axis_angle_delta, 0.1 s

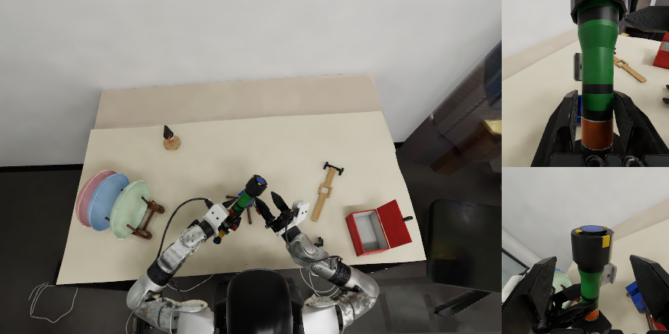R 304 -35 238, 85 53 2, 40 -63 -67, 71. L 302 42 173, 63 -74 -26, -77 -64 -5, 30. Camera 29 24 1023, 43 -3 -90, -3 -100 1

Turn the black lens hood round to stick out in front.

right position: 2.0 1.3 -0.1; rotation: 0.12 -0.12 0.99 2.6; gripper: 7.2
left rotation: -0.23 0.97 -0.06 0.1; gripper: 0.0
